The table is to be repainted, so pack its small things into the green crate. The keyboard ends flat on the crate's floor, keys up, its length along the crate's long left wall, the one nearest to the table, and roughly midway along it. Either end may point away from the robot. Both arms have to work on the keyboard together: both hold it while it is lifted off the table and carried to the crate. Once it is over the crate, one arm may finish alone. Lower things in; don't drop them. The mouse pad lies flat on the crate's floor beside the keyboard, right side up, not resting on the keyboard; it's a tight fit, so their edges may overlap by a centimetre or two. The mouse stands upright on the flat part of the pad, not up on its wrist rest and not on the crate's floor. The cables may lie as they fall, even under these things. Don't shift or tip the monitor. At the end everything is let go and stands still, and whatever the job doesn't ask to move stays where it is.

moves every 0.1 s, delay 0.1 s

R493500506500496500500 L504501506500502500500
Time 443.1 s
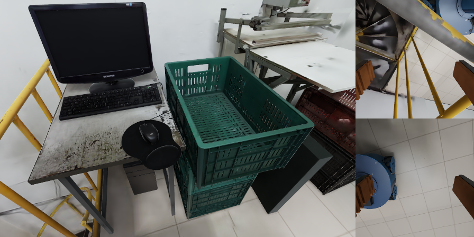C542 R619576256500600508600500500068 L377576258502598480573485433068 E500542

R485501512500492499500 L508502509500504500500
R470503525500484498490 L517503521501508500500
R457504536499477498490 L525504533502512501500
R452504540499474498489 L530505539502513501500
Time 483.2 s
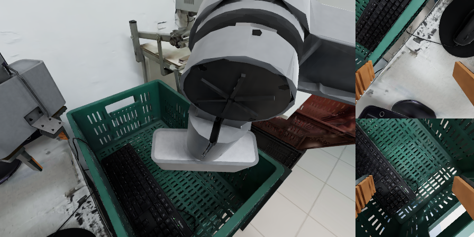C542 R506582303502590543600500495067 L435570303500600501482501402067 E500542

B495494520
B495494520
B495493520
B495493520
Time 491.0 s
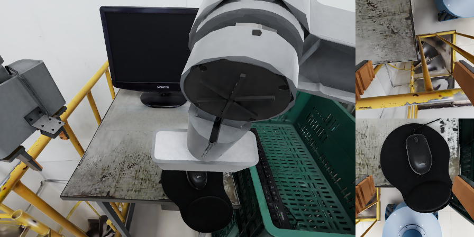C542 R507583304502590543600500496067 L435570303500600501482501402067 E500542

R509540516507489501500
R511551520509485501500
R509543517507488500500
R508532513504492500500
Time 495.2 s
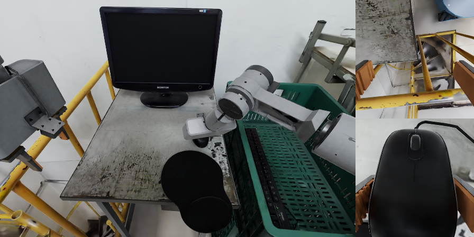C542 R516615357490584554598499519057 L435570303500600501482501402067 E500542

R499513500
R500509500
R500506501
R500503500
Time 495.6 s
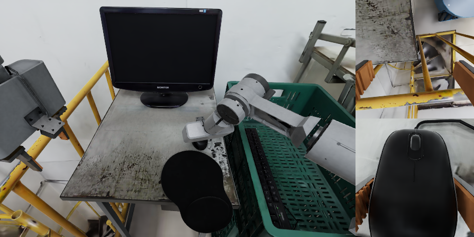C542 R516619357490584554598499519057 L435570303500600501482501402067 E500542

hold
hold
hold
hold
R500500500501500500514
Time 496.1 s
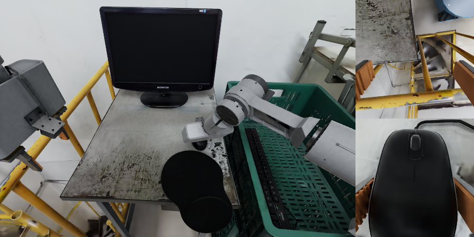C542 R515619357490584554598499520057 L435570303500600501482501402067 E500542

R500499500501500500512
hold
hold
hold
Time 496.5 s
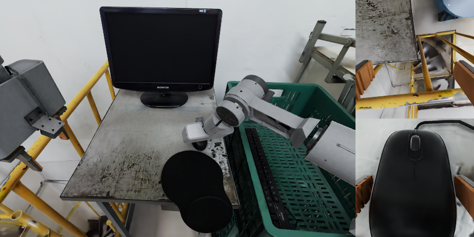C542 R515619357490583554598499519068 L435570303500600501482501402067 E500542

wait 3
R500498499
R500496498
R502480490
R503464483
R505464480501496498500
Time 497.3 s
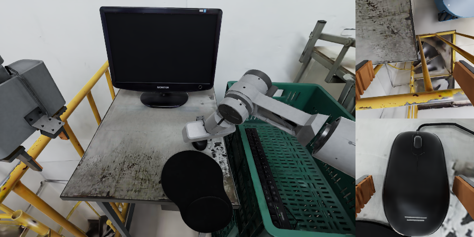C542 R516614354490583554598499520068 L435570303500600501482501402067 E500542

R504469476501493496500
R504482469503485491500
R503493463505478487500
R502498460506475485500
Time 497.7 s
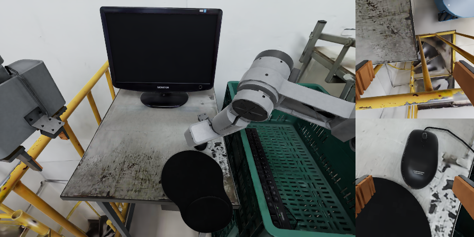C542 R516604341489583555592488537068 L435570303500600501482501402067 E500542

R502499460506474484500
R501499459505474485500
R501499460505475485500
R502499460506474484500
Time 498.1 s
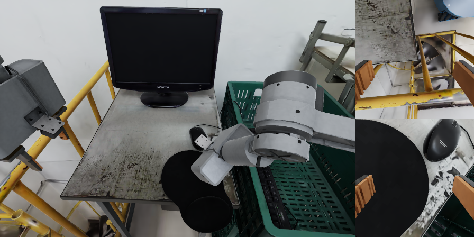C542 R517603323486581557565465567068 L435570303500600501482501402067 E500542

R501499459506474485500
R501500459506474485500
R501499460506474484500
R501499459506474484500
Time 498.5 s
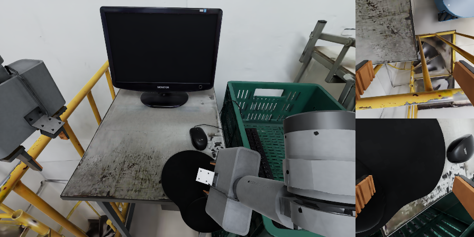C542 R517603306482580558524446581068 L435570303500600501482501402067 E500542

R501499459505475485500
R501502463505477486500
R501504467505479487500
R500513480502487493500
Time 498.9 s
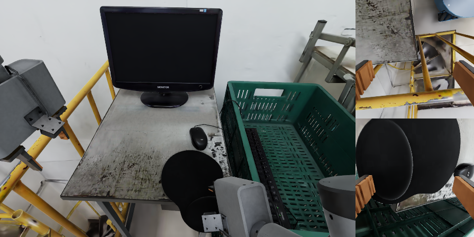C542 R517604287479579557476439576068 L435570303500600501482501402067 E500542

R500521492501495498500
R501525497
R500525499
R500518499
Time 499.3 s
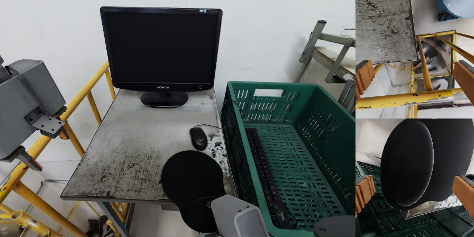C542 R517612285478579557471439574068 L435570303500600501482501402067 E500542

R500511499
R500506499
hold
hold
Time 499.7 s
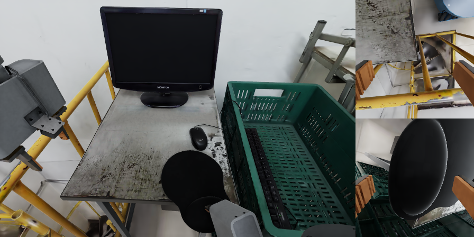C542 R517616285478579557471439574068 L435570303500600501482501402067 E500542

hold
R499502503502501500500
R498504505504501501500
R497507509506500503500
R496511513507501503500
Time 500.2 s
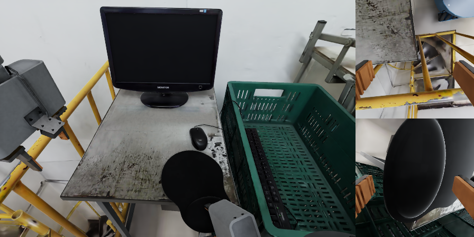C542 R516617288476575562473434570068 L435570303500600501482501402067 E500542

R496513513504501502500
R496512511
R497510509
R497508507
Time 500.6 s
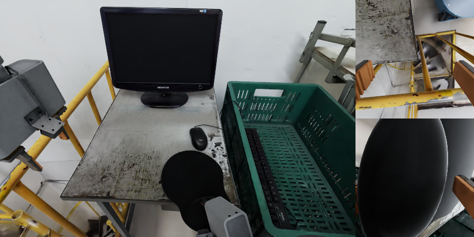C542 R515622293476572564475431568068 L435570303500600501482501402067 E500542

R498504504500500500460
R499501501500500500460
R500501499500500500460
R500501499500500500460
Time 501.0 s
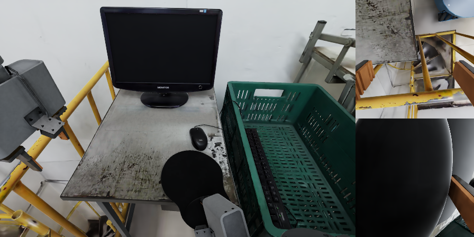C542 R514623294476572565475430567057 L435570303500600501482501402067 E500542

R500500499499500500460
hold
hold
R500499500
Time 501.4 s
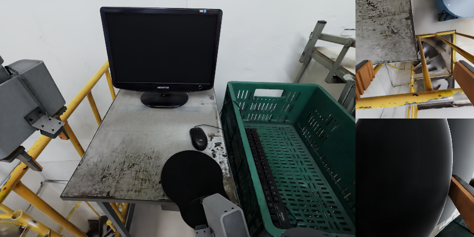C542 R514623294476572565475431567057 L435570303500600501482501402067 E500542

R500498500
R500489501
R499479502
R499476503
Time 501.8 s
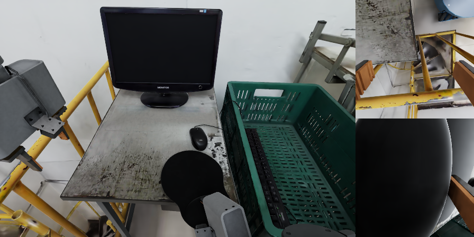C542 R515620294476573564475431568055 L435570303500600501482501402067 E500542

R499476504501500500460
R498474506501500500460
R497474506500500500460
R497473507500500500460
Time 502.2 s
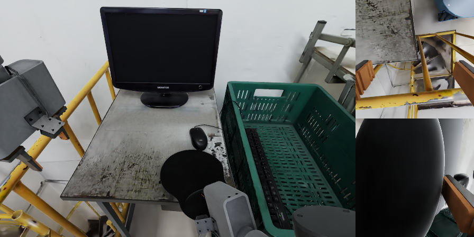C542 R514610296476573564475431568045 L435570303500600501482501402067 E500542

R497471509501500500460
R496471510501500500460
R496471511500500500463
R495471514500500500467
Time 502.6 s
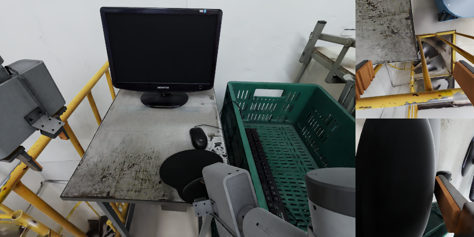C542 R512596301476572565475431568031 L435570303500600501482501402067 E500542

R494470516500500500470
R493471517500500500473
R493471519500500500476
R494468516500500500480
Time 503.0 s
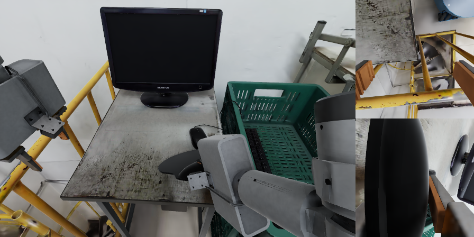C542 R510586307476573565474431568020 L435570303500600501482501402067 E500542

R495465513501501501482
R497462507501500501484
R499461502500500500484
R499471501500500500484
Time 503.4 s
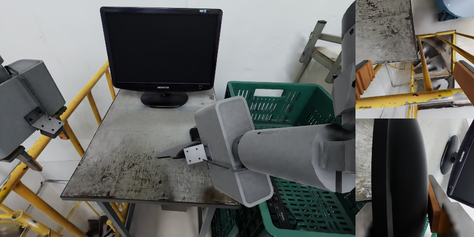C542 R509570311476573564474432568017 L435570303500600501482501402067 E500542

R499481501
R500490500
R500496501
hold
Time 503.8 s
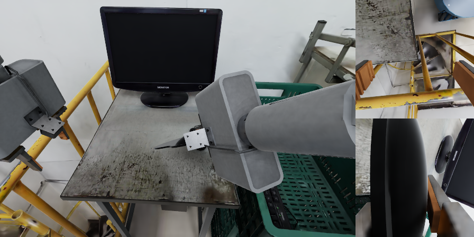C542 R508565311476573564474432568017 L435570303500600501482501402067 E500542

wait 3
R501490500
R503482500
R509466500
R514451501
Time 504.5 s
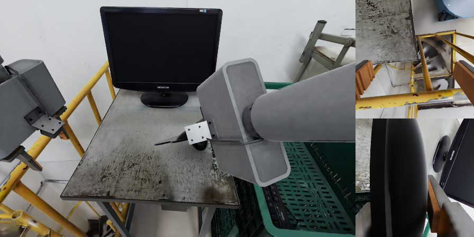C542 R509559311476573564473432568017 L435570303500600501482501402067 E500542

R528461507500503501490
R541474514499505501490
R554487520499506500490
R562497524499507500490
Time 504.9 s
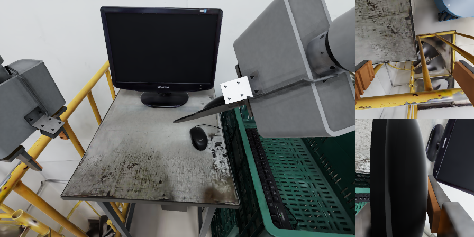C542 R524545315479573565476432569017 L435570303500600501482501402067 E500542

R565499526499508500490
R565499525499508501490
R564500524499507501490
R565500525498507500490
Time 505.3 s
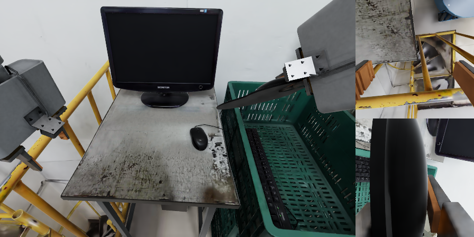C542 R554544326487574566484433573017 L435570303500600501482501402067 E500542

R565500525498507500490
R564500524499507500490
R565500525499508501490
R565500525499508501490
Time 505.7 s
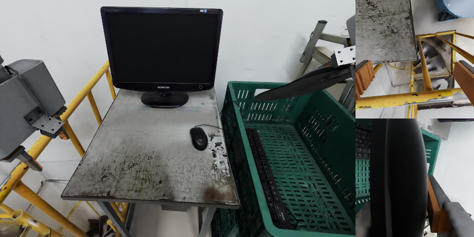C542 R579544336493576565490435575017 L435570303500600501482501402067 E500542

R563502524499507500490
R561504523499507500490
R550514520499506500490
R539523516499505500490
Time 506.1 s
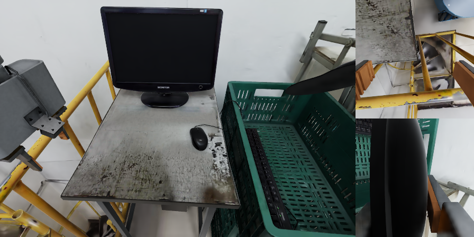C542 R607547347500577564499436577017 L435570303500600501482501402067 E500542

R524537512
R513548509
R507555506
R503558504
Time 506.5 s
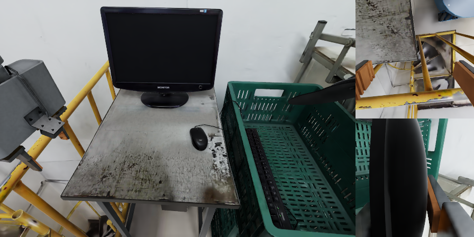C542 R614563351501577564500436577017 L435570303500600501482501402067 E500542

R501559504
R501560504
R501560504
R501560504
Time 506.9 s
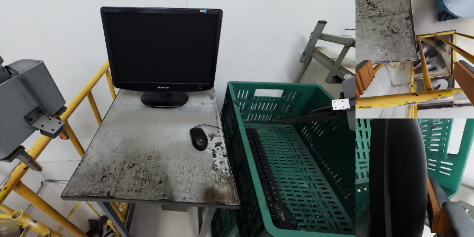C542 R614591353501577564500436577017 L435570303500600501482501402067 E500542

R501551502
R501541501
R501532497
R500527494
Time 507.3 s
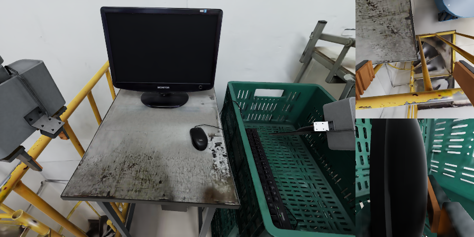C542 R614608354501577564500436577017 L435570303500600501482501402067 E500542

R500521489499501500506
R500518483498500500500
R500516481498500500509
R501515480
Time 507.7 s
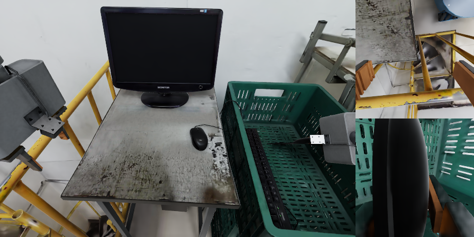C542 R614617348501578563501437578020 L435570303500600501482501402067 E500542

R501516481497500500514
R501517481496500500500
R500517482497500500496
R501518483497500500493
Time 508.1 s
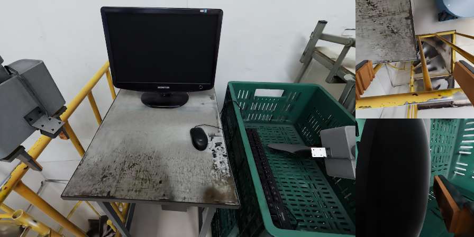C542 R614624341501580559501441580032 L435570303500600501482501402067 E500542

R501519484496500500504
R501521483495500500500
R500522484496500500500
R500522486496500500500
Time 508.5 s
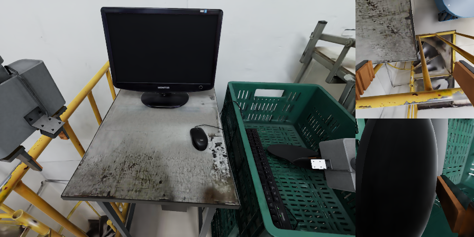C542 R614632335501583556501444583039 L435570303500600501482501402067 E500542

R500523486496500500505
R500523486496500500500
R501521489496501500500 L500502500
R500520491496501500500
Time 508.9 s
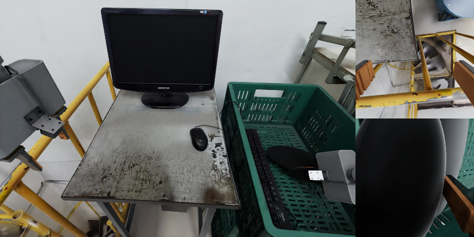C542 R614640330501585552501448585049 L435569303500600501482501402067 E500542

R500515493497500500500
R500510495
R500506496
R501504496 L500502501
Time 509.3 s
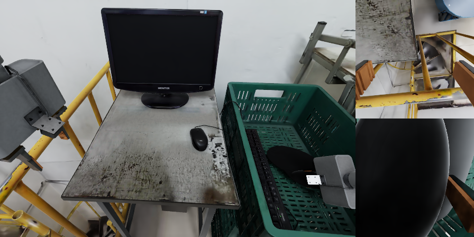C542 R614644329501586551501449586053 L435569303500600502482502402067 E500542

R501504497498500500507 L500502501
R500504497
R500504497
R501503497
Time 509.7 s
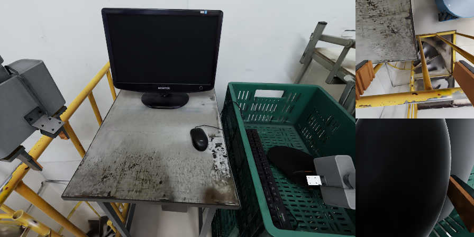C542 R614645328501587550501450587054 L435569303500600502482502402067 E500542

R501503497
R500503498
R500503498
R500504497
R500503497
R500503498
R500503498
R500503497499500500509
R500503497
R501504496499500500514
R500503496499500500508
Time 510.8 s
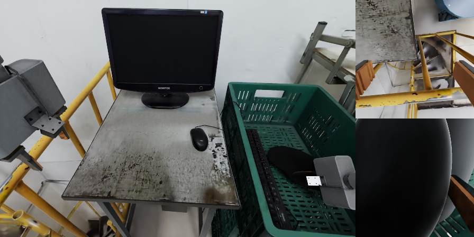C542 R614646327501587548501451587064 L435570303500600501482501402067 E500542

R500504495
R500506493499500500500
R500507490497500500500
R500506488497500500500
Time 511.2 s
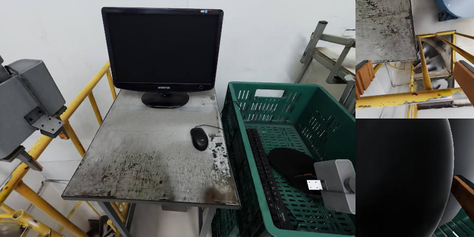C542 R614647324501588547501453588065 L435570303500600501482501402067 E500542

R500504487496501500500
R501502486495501500500
R500500490496500500500
R500500493
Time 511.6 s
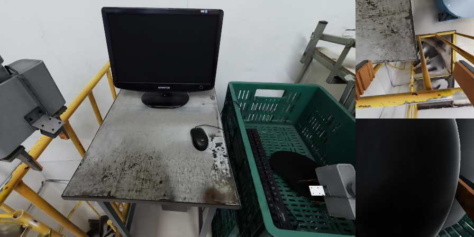C542 R614648319501591542501458591065 L435570303500600501482501402067 E500542

R500500497
hold
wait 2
R502500500
R504500501501500500500
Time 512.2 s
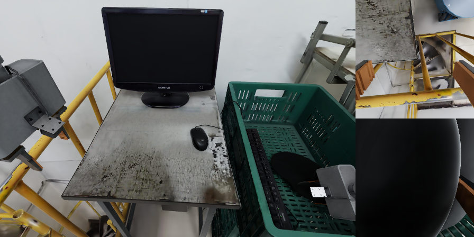C542 R614648318501591541501459591065 L435570303500600501482501402067 E500542

R508498503503501499500
R512497504505501498500
R513496505506501498500
R515496505506501498500
